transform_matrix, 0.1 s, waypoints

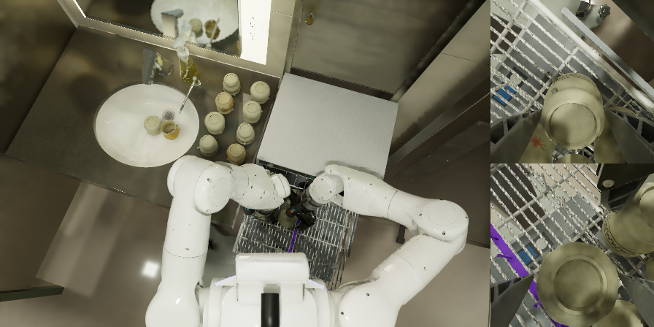R 276 -100 -96, -23 36 -90, 83 56 1, 78. L 304 -14 -90, 0 0 -100, 91 42 0, 65. Camera 80 46 1135, 31 2 -95, 3 -100 -1
right matrix: -0.507 0.831 -0.231 0.276 0.748 0.557 0.361 -0.100 0.428 0.010 -0.904 -0.096; gripper: 0.078
left matrix: -0.417 0.909 -0.004 0.304 0.909 0.417 0.001 -0.014 0.003 -0.003 -1.000 -0.090; gripper: 0.065

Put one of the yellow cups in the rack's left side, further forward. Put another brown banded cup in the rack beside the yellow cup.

right matrix: -0.510 0.825 -0.242 0.283 0.744 0.565 0.357 -0.107 0.432 0.002 -0.902 -0.045; gripper: 0.077
left matrix: -0.410 0.912 -0.002 0.304 0.912 0.410 0.000 -0.013 0.001 -0.002 -1.000 -0.038; gripper: 0.064
